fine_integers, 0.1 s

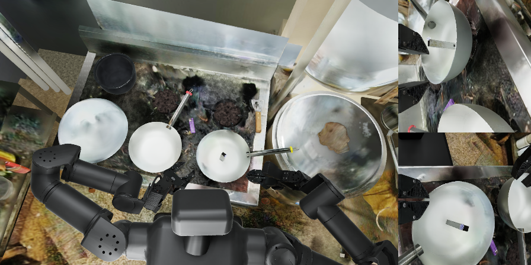R 269 -201 175, 16 62 -77, 97 -25 0, 5. L 274 60 183, 59 -40 -70, 56 83 0, 44. Camera 42 0 1327, 33 2 -95, 7 -100 0
26864,-20117,17513,-20742,-16002,-7444,542,27374,5988,18261,6970,22660,-2958,4438

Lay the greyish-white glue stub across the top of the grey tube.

29147,-18729,17713,-18984,-17379,-6707,0,27383,5992,18258,6968,22661,-2957,4606
